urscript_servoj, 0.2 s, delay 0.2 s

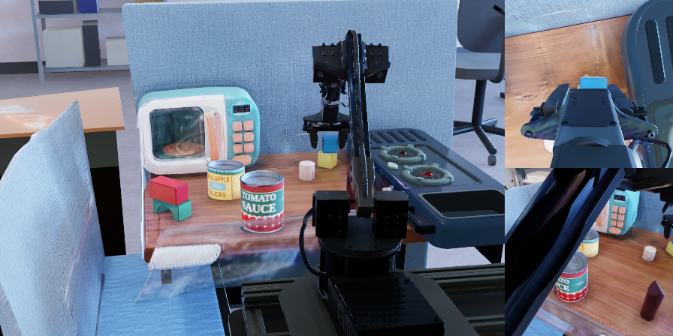R joints -11 51 -40 2 58 -2, 515 -95 55, 32 -5 -94, -16 -99 0, 45. Camera -661 218 442, 93 -13 -35, -14 -99 -1
servoj([-0.1906, 0.8930, -0.7066, 0.0336, 1.0182, -0.0366])
rq_move(50)

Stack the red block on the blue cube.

servoj([-0.1640, 0.6571, -0.4795, 0.0957, 0.9992, -0.1949])
rq_move(44)
